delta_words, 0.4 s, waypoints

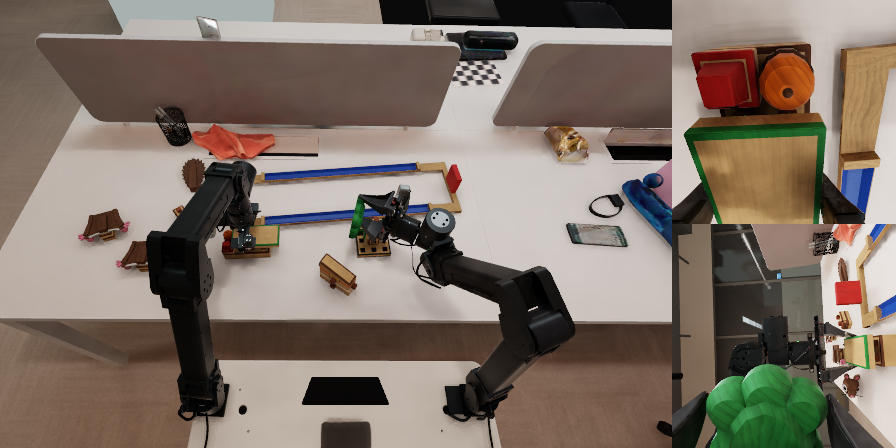R 73 695 480, -89 -3 45, -7 99 -7, 70. L -216 845 487, 1 100 0, -5 0 100, 63. Camera 915, 2 85 53, 100 -2 0

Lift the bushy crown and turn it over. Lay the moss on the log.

R left 2 up 2 near 8 tipaway 1 ccw 1 tipleft 1 close 41 L up 1 tipaway 0 close 41
